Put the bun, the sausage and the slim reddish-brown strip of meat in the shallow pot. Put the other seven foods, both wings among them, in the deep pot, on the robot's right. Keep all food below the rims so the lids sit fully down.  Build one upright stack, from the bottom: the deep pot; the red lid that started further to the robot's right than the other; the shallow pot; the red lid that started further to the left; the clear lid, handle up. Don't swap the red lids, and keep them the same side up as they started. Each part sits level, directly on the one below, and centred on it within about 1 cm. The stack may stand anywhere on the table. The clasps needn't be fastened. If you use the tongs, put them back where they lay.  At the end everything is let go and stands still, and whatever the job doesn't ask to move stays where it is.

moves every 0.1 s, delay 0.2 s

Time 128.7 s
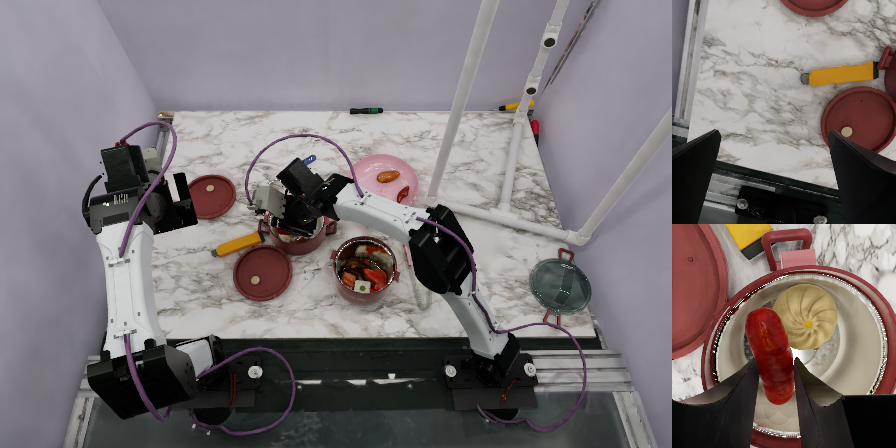C561 R475731374447584516510488599034 L415690354483582555596501528086

R500497500
R500497500
R500497500
R500498500
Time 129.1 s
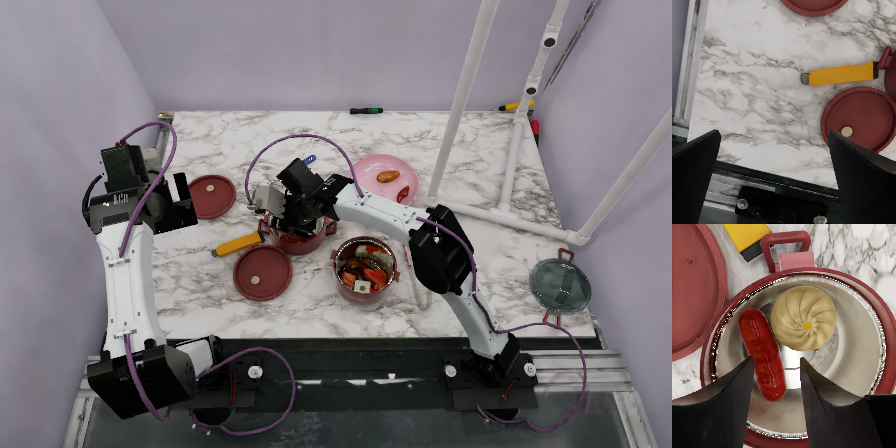C561 R475731374447583516510487599038 L415690354483582555596501528086

hold
hold
hold
hold
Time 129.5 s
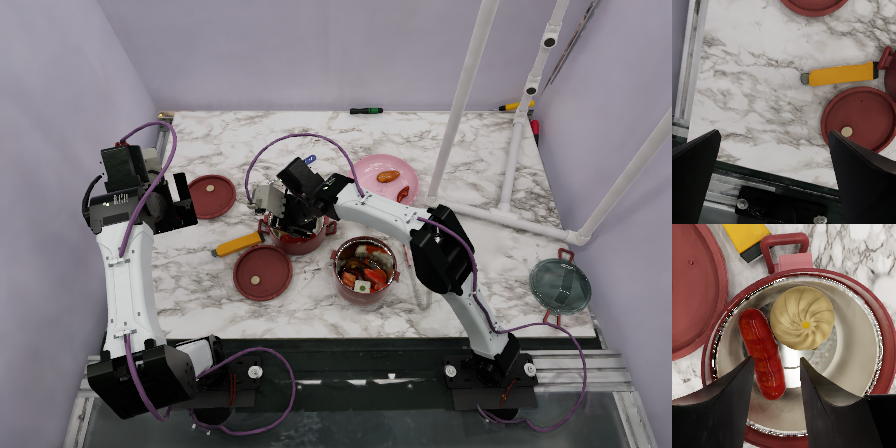C561 R475730374446583516510487599038 L415690354483582555596501528086

R502488500
R503475502500501499500
R509461504500505497500
R513450507500509496500
R529459516501522493500
R545474523500534489500
R558491529500543487500
